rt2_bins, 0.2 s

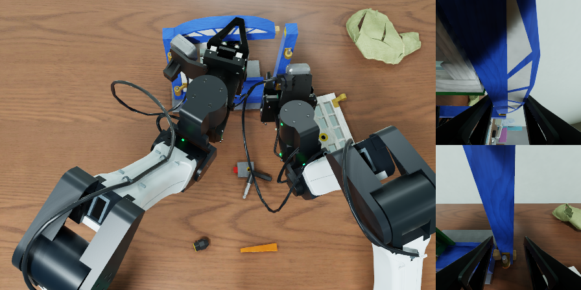R 478 -93 85, 97 7 -24, 6 -100 -5, 47. L 473 4 251, 96 -28 1, -1 0 100, 43. Camera 34 36 901, 34 0 -94, 0 -100 0

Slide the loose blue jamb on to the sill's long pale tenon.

0 129 132 119 140 138 133 120 128 128 128 128 128 128 255
